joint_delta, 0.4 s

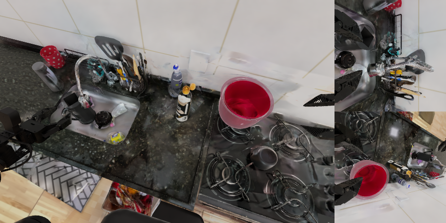R joints -57 -71 35 -94 -27 12 83, 494 -301 367, 20 65 -73, 96 3 28, 59. L joints 66 42 51 -121 59 12 -10, 351 529 169, 89 -3 -45, -3 -100 0, 69. Camera 163 8 815, 44 14 -89, 31 -95 0

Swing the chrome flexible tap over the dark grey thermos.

R500500500500500500500501 L489496479459503508559501
